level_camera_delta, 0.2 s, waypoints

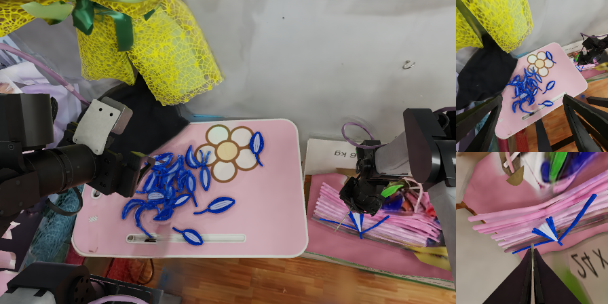R 273 890 238, -6 99 -11, 75 -3 -66, 2. L -219 443 226, 31 77 55, 87 -1 -49, 89. Camera 1030, -9 89 44, 99 10 0

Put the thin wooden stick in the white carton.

R502530509504499500498 L446468477483487508501
